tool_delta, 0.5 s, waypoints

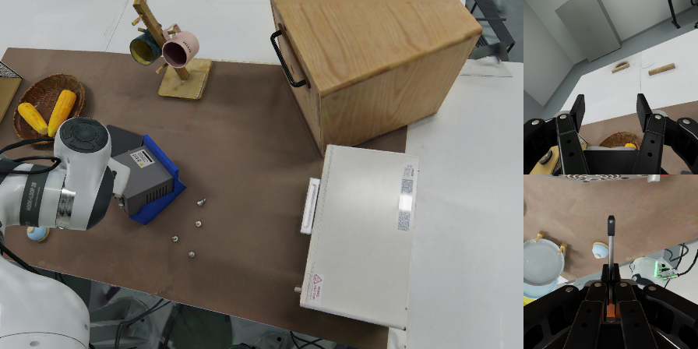R -577 684 243, -63 78 -2, 45 34 -83, 5. L -737 463 470, -4 13 99, 88 48 -2, 61. Camera 924, -17 92 35, 98 18 0

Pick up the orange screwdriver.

R494508494501499499495 L521553421478523490499
